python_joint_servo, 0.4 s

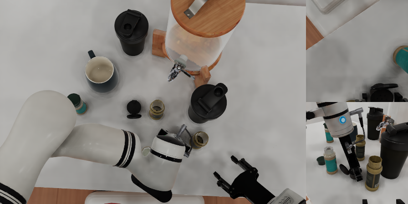R joints -42 88 -121 -92 133 34 -129, 171 -211 71, 62 52 -58, 65 -76 1, 56. L joints -85 -121 164 72 125 57 -74, 252 -80 22, 21 -15 -97, 57 82 0, 54. Camera 154 3 865, 24 -3 -97, -1 -100 3
right.servo_j([-0.735, 1.531, -2.109, -1.610, 2.326, 0.596, -2.249])
right.gripper.move(0.056)
left.servo_j([-1.483, -2.119, 2.854, 1.250, 2.180, 0.996, -1.289])
left.gripper.move(0.054)

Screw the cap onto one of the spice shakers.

right.gripper.move(0.057)
left.servo_j([-1.473, -2.129, 2.859, 1.241, 2.189, 0.992, -1.286])
left.gripper.move(0.050)
